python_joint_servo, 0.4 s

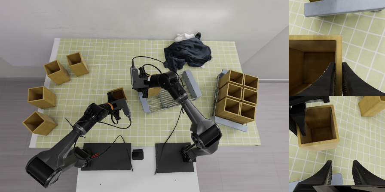R joints 32 96 -95 28 60 -79, 332 9 265, 25 61 -75, 91 11 39, 30. L joints -34 74 -54 -7 41 43, 260 87 172, 42 -34 -84, -90 -29 -33, 6. Camera 3 0 982, 35 -5 -94, -4 -100 4
right.servo_j([0.560, 1.672, -1.661, 0.486, 1.039, -1.385])
right.gripper.move(0.030)
left.servo_j([-0.595, 1.286, -0.939, -0.114, 0.713, 0.759])
left.gripper.move(0.006)

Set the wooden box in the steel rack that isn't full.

right.servo_j([0.581, 1.714, -1.686, 0.511, 1.040, -1.438])
left.servo_j([-0.640, 1.309, -0.993, -0.093, 0.702, 0.799])
left.gripper.move(0.000)
